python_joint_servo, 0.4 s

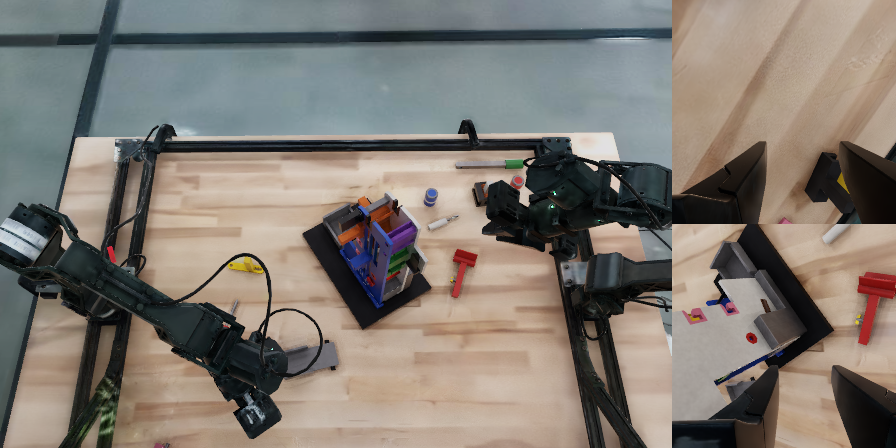R joints -17 49 52 -58 -2 85, 60 -243 219, 14 57 -81, -16 -79 -59, 28. L joints -26 97 53 -27 17 -64, -194 167 60, -39 -17 -91, -72 -56 41, 38. Camera -310 11 1041, 43 1 -90, 0 -100 -1
right.servo_j([-0.297, 0.853, 0.904, -1.009, -0.037, 1.480])
right.gripper.move(0.028)
left.servo_j([-0.446, 1.696, 0.922, -0.466, 0.289, -1.124])
left.gripper.move(0.038)

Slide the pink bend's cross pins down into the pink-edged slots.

left.servo_j([-0.476, 1.728, 0.904, -0.596, 0.570, -1.477])
left.gripper.move(0.037)
